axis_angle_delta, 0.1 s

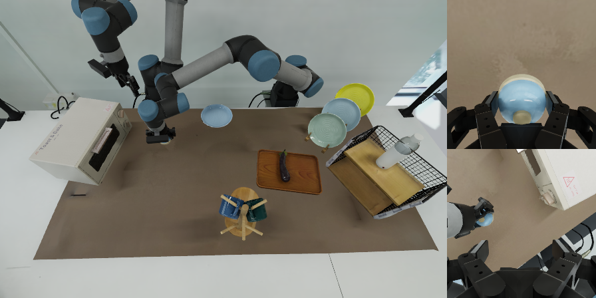R 326 -411 310, -4 0 -100, -65 -76 3, 85. L 396 -310 59, -26 -2 -97, 9 -100 0, 60. Camera 1036 -45 901, -56 3 -83, 4 100 2

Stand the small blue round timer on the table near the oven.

left position: 0.0 0.0 -2.3; gripper: 2.1
